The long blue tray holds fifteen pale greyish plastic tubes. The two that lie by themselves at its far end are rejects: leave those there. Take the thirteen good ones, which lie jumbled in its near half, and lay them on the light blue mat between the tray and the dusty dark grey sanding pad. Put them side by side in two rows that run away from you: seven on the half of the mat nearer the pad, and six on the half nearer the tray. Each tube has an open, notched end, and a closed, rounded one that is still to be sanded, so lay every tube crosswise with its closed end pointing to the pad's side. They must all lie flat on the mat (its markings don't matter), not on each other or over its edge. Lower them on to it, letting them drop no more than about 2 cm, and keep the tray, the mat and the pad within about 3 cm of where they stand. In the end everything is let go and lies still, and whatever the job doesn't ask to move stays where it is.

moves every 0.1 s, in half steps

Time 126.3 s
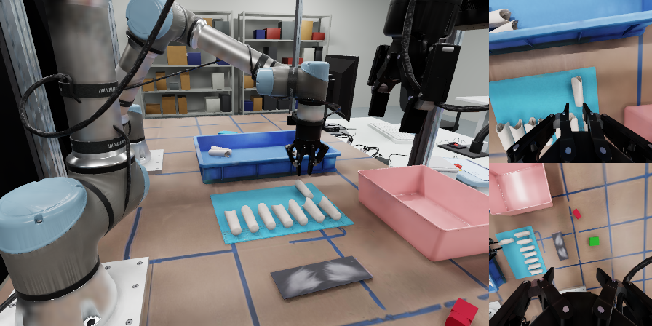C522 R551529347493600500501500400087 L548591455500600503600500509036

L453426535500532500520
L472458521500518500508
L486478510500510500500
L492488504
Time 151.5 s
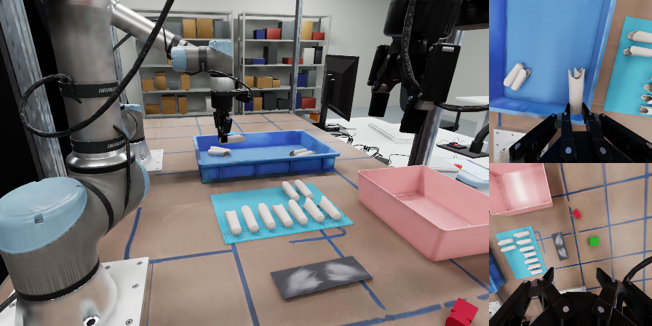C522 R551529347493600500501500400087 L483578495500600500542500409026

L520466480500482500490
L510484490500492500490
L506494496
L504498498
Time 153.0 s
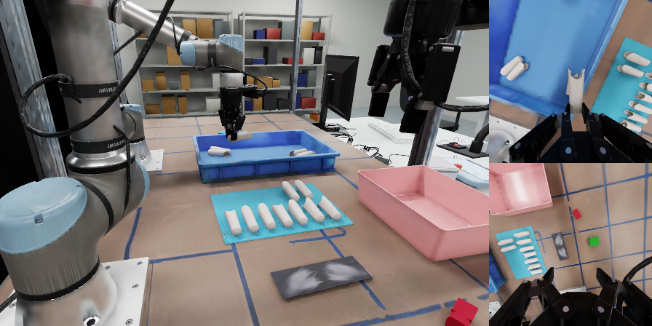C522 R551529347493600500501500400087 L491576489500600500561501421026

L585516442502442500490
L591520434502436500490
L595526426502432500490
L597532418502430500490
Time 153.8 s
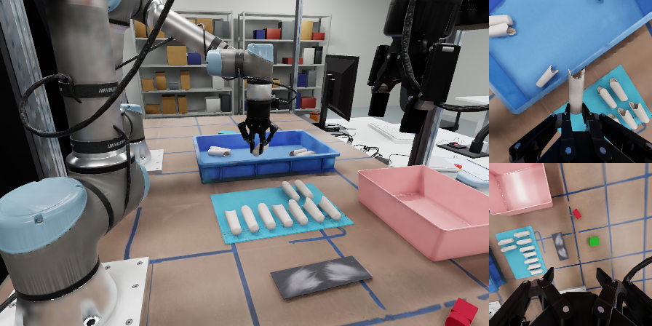C522 R551529347493600500501500400087 L513583471499600502594502466026

L584560395502428498490
L576564397502430498490
L568566399502434498490
L560564405502438498490
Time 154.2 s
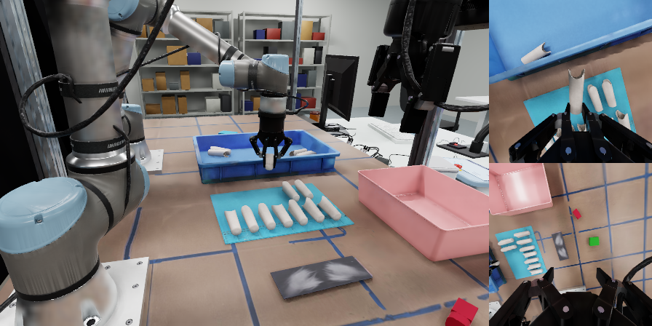C522 R551529347493600500501500400087 L523590458499600503600501495026

L552562411502444498490
L543556419502450498490
L537550431502458498490
L529542445502466498490
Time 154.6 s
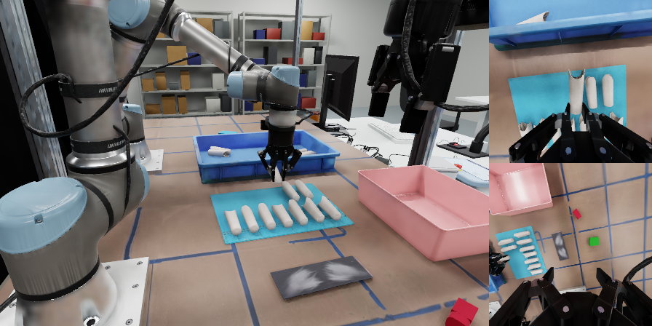C522 R551529347493600500501500400087 L528596449499600504599501514026

L521532460502474498490
L512520474502484500490
L508512484500490500490
L504506492
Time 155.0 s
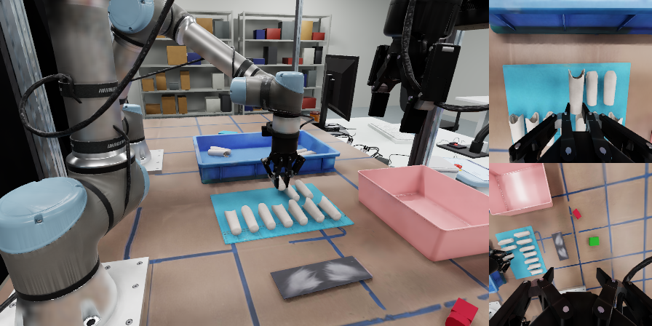C522 R551529347493600500501500400087 L530599445499600504597500524026

L502504496
hold
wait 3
L500514500
L500526502
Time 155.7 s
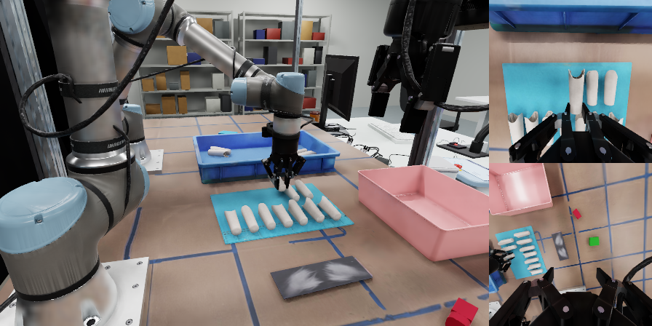C522 R551529347493600500501500400087 L530600444499600504597500525026

L500536502
L498544502
L498548502502498500490
L498550502
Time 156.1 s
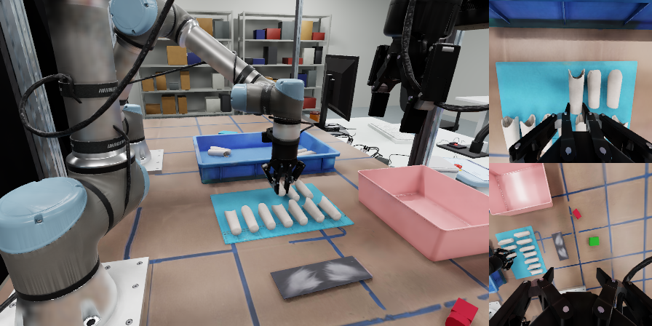C522 R551529347493600500501500400087 L530605444499600504597500525026

L498544504
L498534502502498500514
L498522502502500500506
L498512502502500500506
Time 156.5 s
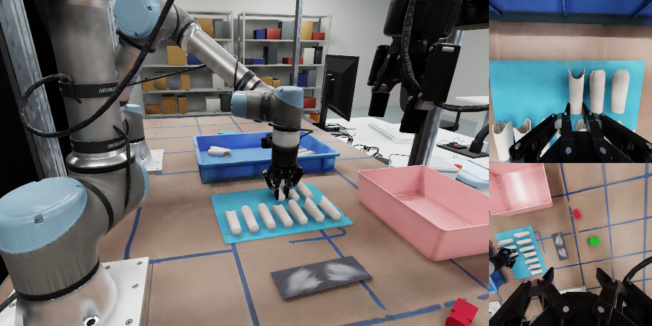C522 R551529347493600500501500400087 L530609444499600505597500526027

L500506502500500500506
L500504502
hold
hold
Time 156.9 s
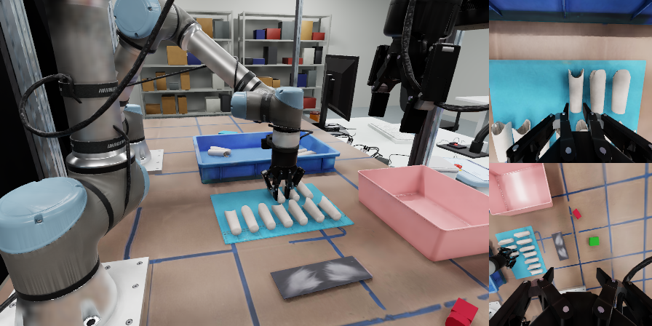C522 R551529347493600500501500400087 L530609444499600505597500526032

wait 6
L500462500
L500424500
L488388522500516500500
L477362542500532498500
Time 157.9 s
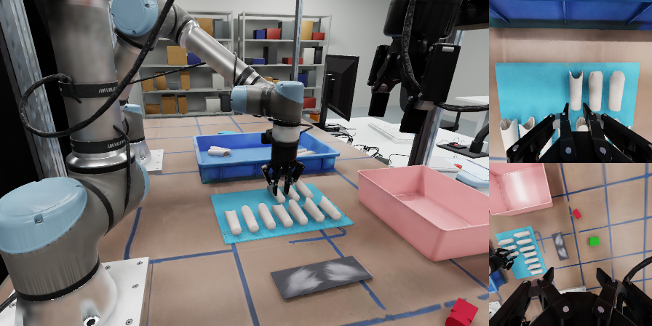C522 R551529347493600500501500400087 L530605445498600505597500526032

L465354567500546500500
L452354587500556500500
L459390571500546500500
L471424551500532500500
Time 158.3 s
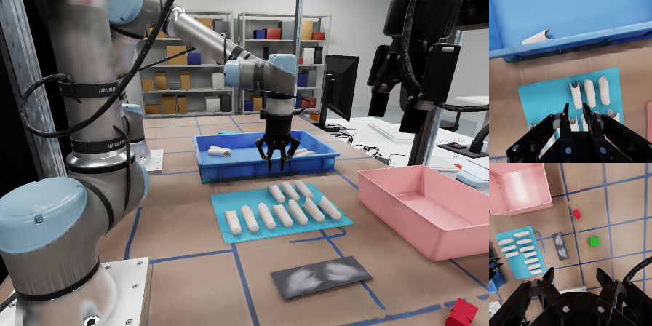C522 R551529347493600500501500400087 L525587454499600505600500505032

L481456530500520500500
L490476516500510500500
L496486508
L498492504
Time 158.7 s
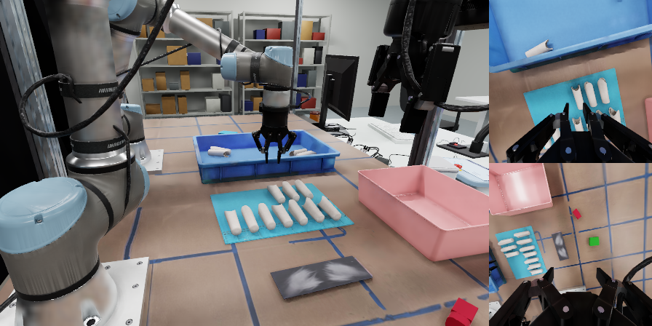C522 R551529347493600500501500400087 L524584456500600505600501499032

L498494502
L500496500
L500496500
L500496502
L498496508500504500500
L496496518498508500500
L493496530496516500500
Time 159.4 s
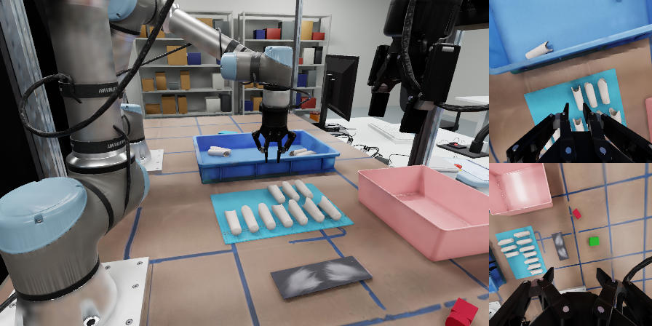C522 R551529347493600500501500400087 L524584457499600505600501497032

L491496542494522500500
L487496554492528500500
L483496566490534500500
L479496574488540500500
